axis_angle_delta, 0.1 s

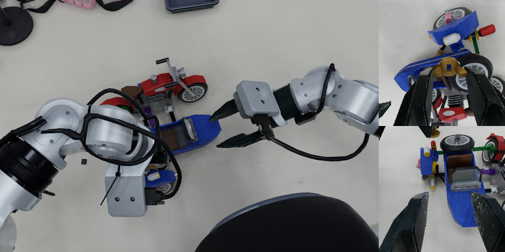R 252 -48 121, 3 86 -50, 100 -3 0, 42. L 235 71 123, 1 -17 -99, 34 93 -16, 31. Camera 76 54 684, 33 -10 -94, -28 -96 0

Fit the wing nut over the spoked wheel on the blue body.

right position: 0.0 0.0 0.0; rotation: -0.96 0.26 -0.09 0.1; gripper: 4.2
left position: 1.7 0.8 0.7; rotation: -0.36 0.09 0.93 6.6; gripper: 2.0
